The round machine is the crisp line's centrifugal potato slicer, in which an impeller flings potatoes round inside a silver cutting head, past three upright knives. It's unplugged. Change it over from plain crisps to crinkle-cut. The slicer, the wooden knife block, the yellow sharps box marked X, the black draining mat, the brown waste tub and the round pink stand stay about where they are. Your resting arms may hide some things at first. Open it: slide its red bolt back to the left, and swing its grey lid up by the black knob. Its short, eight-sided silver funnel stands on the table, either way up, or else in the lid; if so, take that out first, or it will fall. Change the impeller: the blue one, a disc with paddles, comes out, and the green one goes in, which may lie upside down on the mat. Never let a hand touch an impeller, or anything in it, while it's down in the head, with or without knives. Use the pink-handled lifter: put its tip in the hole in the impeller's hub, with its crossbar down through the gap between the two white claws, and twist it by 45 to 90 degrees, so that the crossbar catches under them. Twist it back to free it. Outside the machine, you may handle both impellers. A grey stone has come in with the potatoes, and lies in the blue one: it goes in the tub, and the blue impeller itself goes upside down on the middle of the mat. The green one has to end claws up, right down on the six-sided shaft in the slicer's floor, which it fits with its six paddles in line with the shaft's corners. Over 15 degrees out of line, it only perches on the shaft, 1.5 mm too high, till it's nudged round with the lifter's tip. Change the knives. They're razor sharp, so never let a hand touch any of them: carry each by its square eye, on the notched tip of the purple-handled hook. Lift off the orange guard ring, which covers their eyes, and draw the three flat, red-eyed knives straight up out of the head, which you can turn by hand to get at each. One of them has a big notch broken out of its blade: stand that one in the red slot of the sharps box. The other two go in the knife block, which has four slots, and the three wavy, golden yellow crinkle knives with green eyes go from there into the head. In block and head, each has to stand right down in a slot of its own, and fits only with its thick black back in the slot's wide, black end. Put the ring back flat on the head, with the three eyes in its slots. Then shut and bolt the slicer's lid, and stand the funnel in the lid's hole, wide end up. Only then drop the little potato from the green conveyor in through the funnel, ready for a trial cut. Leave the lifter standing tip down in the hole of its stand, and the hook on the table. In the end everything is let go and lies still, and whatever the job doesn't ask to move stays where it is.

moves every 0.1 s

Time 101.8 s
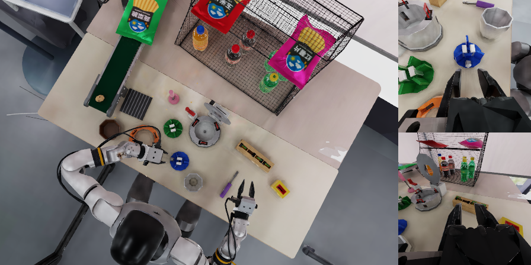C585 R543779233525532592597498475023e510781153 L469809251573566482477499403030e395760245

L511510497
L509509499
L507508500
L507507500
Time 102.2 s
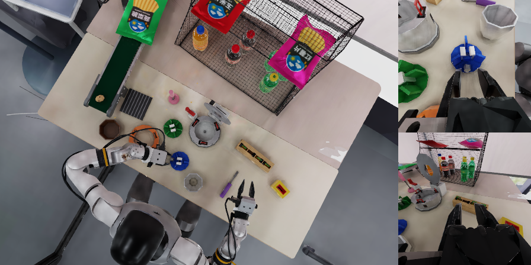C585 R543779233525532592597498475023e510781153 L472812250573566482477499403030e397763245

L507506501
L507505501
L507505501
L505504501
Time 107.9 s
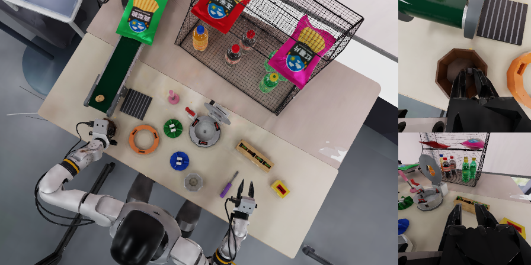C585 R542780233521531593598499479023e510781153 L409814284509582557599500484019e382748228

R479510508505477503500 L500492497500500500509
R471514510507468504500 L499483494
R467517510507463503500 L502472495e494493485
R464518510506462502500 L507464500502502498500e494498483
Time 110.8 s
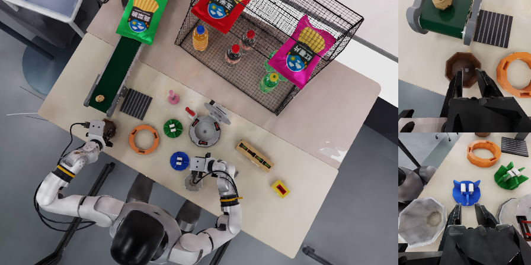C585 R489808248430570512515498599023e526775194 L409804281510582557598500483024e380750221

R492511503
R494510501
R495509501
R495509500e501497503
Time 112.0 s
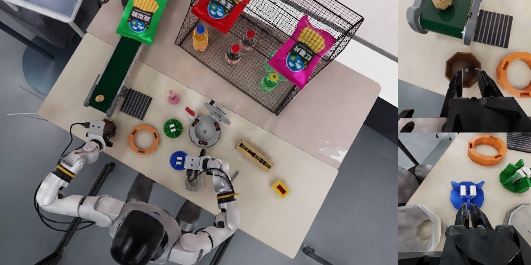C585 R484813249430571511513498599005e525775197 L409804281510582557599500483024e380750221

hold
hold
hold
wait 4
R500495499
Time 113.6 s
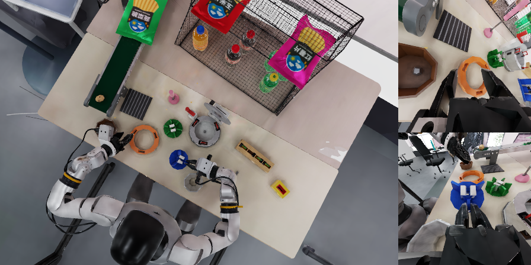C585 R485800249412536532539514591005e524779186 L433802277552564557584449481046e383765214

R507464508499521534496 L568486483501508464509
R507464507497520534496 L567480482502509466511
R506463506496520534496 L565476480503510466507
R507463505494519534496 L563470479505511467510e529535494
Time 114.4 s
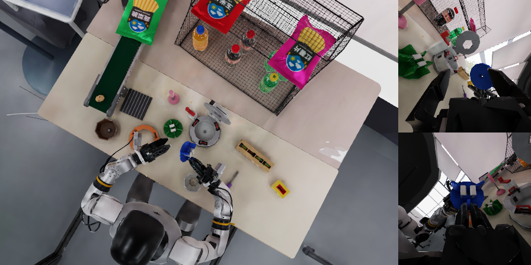C585 R491780253435482574545568557005e513788172 L475782267589495546515409462073e403788212

R508458502490514535496 L549452468508513464507
R505463500493510528496e486505490 L538461472507511471507
R503469499495507522496e490503493 L530469475505510478500
R500481498498503512496 L517482483503507488500
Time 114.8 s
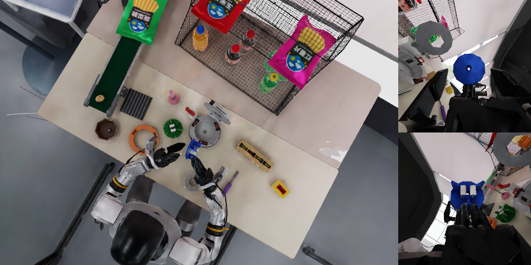C585 R493771254453473584529585543005e508790169 L486770260586465536483412455081e413793212

R499487498501501506496 L510490488502505493500
R498493498 L505494491501503497500
R498494498 L504493492501503497500
R498494498 L504493492501503497500
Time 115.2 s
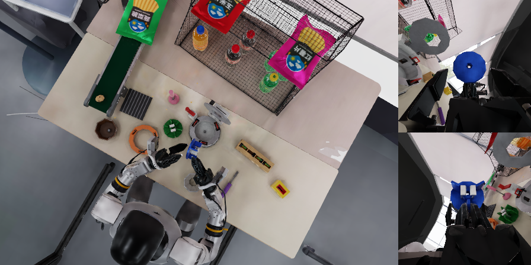C585 R494770254455472585527586543005e508790168 L487769260586463535480413455081e414793212

R498494498502499501496 L504493491501503497500
R498496498 L503493493501502498500
R499498499 L502495496
L501498498
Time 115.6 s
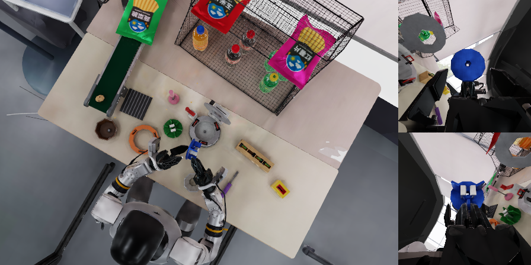C585 R493769253455471584526586544005e508790168 L488768258586461532478414454081e414793212

hold
hold
hold
L504498503499501499500
L508496506
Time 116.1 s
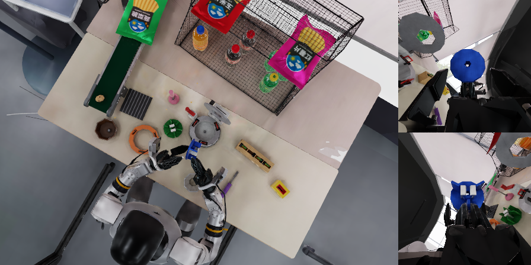C585 R493769253454471584526586544005e508790168 L489767258586460532477414454081e415793212

L510496508
L508498507497501499500
L507499505
L507499503
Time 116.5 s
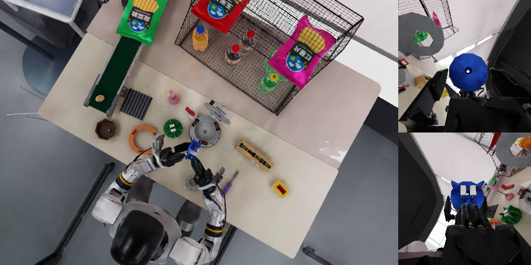C585 R493769253454471584526586544005e508790168 L492765260586459532476414455081e418794215

L508499502
L508498502
L506499502
L503500502
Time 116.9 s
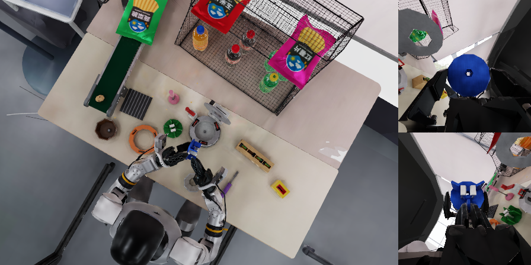C585 R493769253454471584526586544005e508790168 L494764261586459532476414456081e420794216

L501502501
L501501501
hold
L501501501500500500460
L500501501500500500460
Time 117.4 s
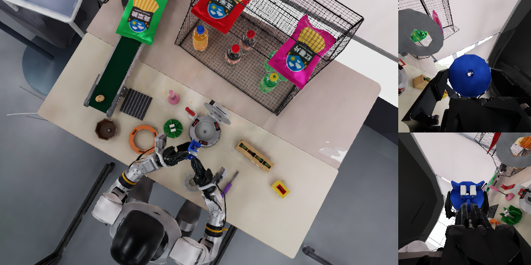C585 R493769253454471584526586544005e508790168 L494765261586460532476413456077e420794217

L500500500500500500460
L500500500500500500460
L500500500501500500460
hold
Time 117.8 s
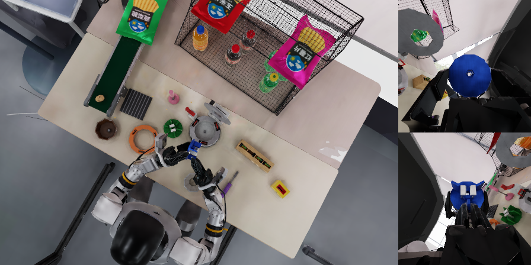C585 R493769253454471584526586544005e508790168 L494765261586460532476413456077e420794217

hold
hold
hold
R500499500500500500516
R500499500500500500516
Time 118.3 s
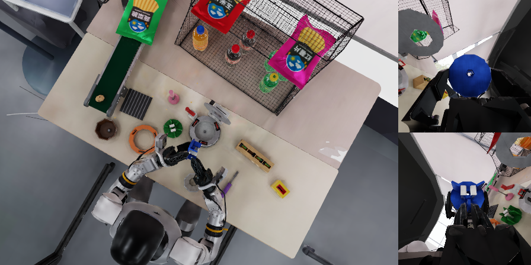C585 R493768253454470584526586544013e508790168 L494765261586460532476414456077e420794217

R500500500500500500512
hold
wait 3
R503503495
R505504491
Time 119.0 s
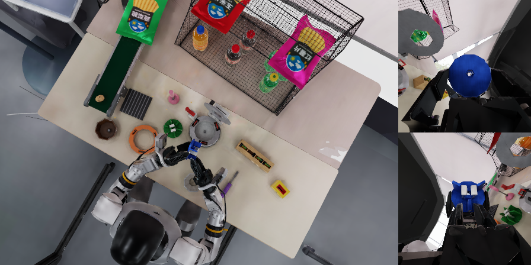C585 R494769253454471584526586544019e508789168 L494765261586460532476414456077e420794217

R506504489
R504501492
R503501493
R503501493
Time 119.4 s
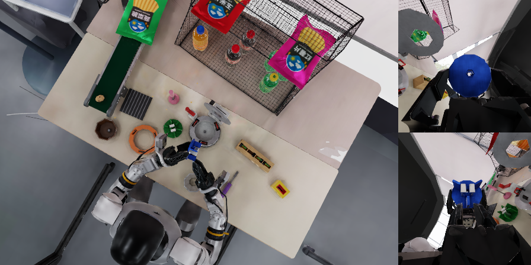C585 R495770250455471584526586544019e508789165 L494765261586460532476414456077e420794217

R504502492
R504502492
R504502492
R503501495
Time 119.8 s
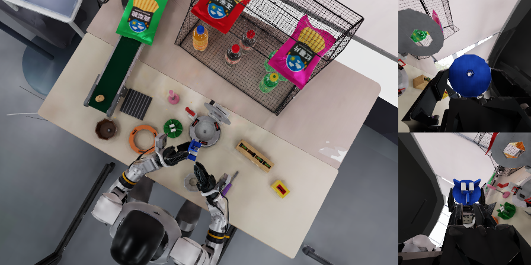C585 R496771248454470584526586544019e508788163 L494765261586460532476414456077e420794217

R502500497
Re497502501
Re497502501
hold
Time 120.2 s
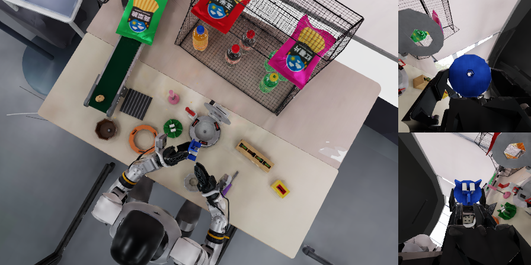C585 R497770247454470584525586545019e507788163 L494765261586460532476414456077e420794217

R501502499
hold
hold
hold
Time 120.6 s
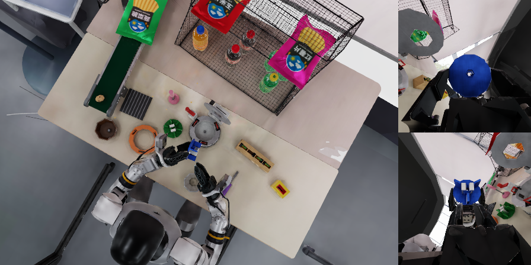C585 R497771247454470584526586544019e507788162 L494765261586460532476414456077e420794217

hold
hold
L493505506499498506490
L487509512499497513490
L474518523499494524490
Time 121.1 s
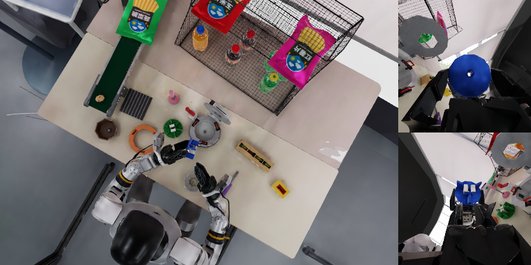C585 R497771247454470584526586544019e507788162 L492767264589469534486412456077e417793219

L465525531498491532490
L458529536498488536490
L456528537498487536490
L455528539498485536490
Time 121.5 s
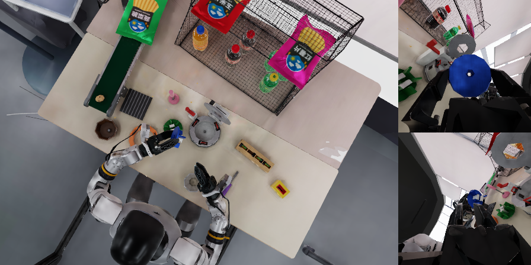C585 R497771247454470584526586544019e507788162 L479777275589509545530414458077e405787225

L454528540498483536490
L453526541498481535490e490485517
L451527542498479535490e496488517
L450528542498478534490
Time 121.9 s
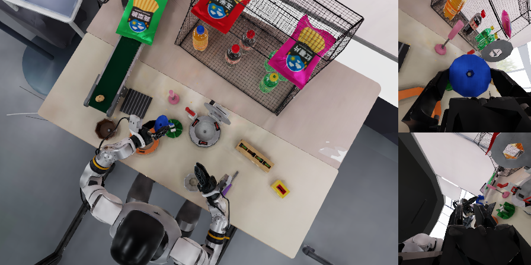C585 R497771247454470584526586544019e507788162 L465787287568544559569435469077e401781232

L448529542498477535490
L447529543497475534490
L445530542497474535490
L444529542497473534490
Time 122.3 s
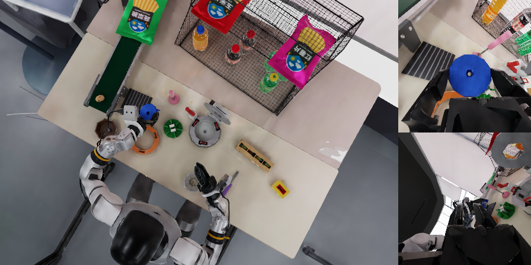C585 R497771247454470584526586544019e507788162 L450797300530566569594467491077e403778239

L442529542497472534490e521497520
L450523535498476528490e520499516
L457520525498481523490
L470510514499488514490
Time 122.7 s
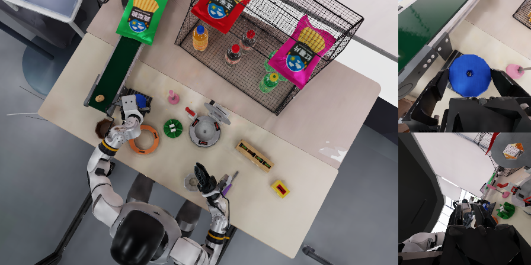C585 R497771247454470584526586544019e507788162 L437805309494571570599496513077e409777245

L481503508500493507490
L489498505501496503490
L491496505502497502490
L492495505502497502490
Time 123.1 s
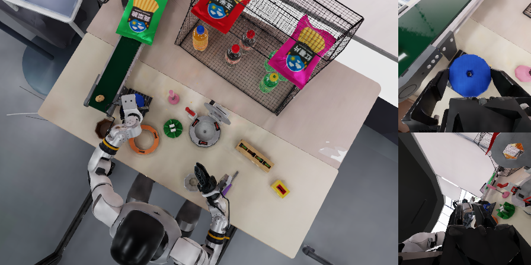C585 R497771247454470584526586544019e507788162 L435806310490572569599499515077e410777245

L492495505502497501490
L493496504502497501490
L495497503
L496498502
